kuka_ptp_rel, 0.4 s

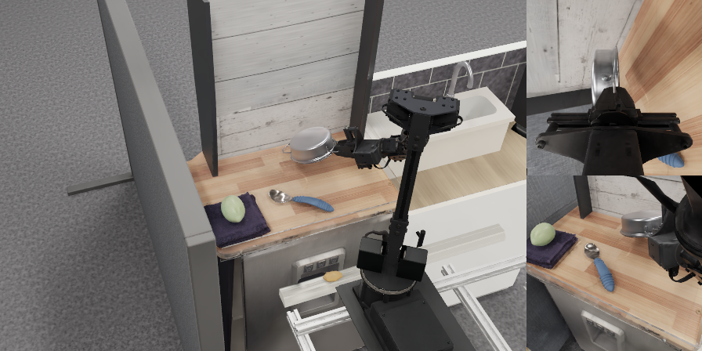R joints -35 11 44 87 62 128, 309 -49 86, 70 57 -42, -31 -29 -91, 3. Camera -561 416 978, 67 -23 -71, -33 -95 0

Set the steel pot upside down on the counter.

PTP_REL {A1 1.57, A2 -0.70, A3 -0.48, A4 -8.85, A5 -9.64, A6 6.31}
GRIP(0.0)
